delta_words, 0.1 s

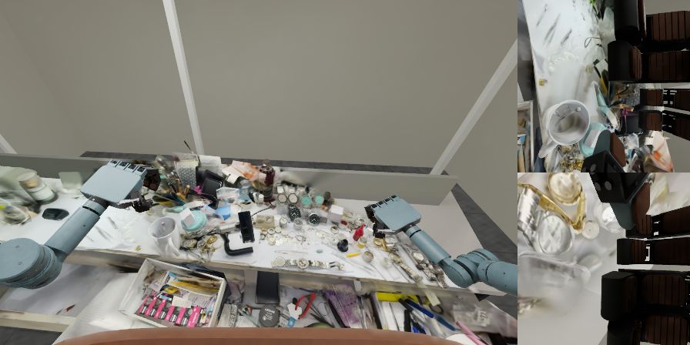R 443 667 514, 19 97 14, -10 16 -98, 0, tips -71 -89 88, -68 -96 101, -41 -92 86, -14 -82 62, 5 -92 53. L -328 447 453, -3 97 25, -11 -25 96, 36, tips -73 78 104, -75 121 111, -53 135 111, -12 83 62, 8 92 53. Base. Camera 698, 0 63 78, 100 1 0

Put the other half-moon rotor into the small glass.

R right 1 down 1t500500500i500499500m500500500r500500499l500500500 L right 0 tipaway 0 open 1t500500500i500500500m500499500r500500500 B500500500
